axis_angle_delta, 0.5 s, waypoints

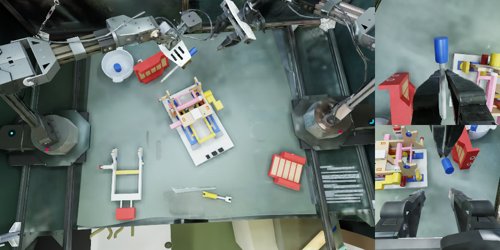R 249 -93 181, -24 61 -75, 93 36 -1, 35. L 220 15 139, 14 -37 -92, -84 -53 9, 6. Camera -204 20 861, 26 -1 -97, -6 -100 -1

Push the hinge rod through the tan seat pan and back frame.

right position: 0.0 0.0 0.0; gripper: 3.6
left position: 0.2 -2.7 0.3; rotation: -0.31 -0.52 -0.80 10.7; gripper: 0.0
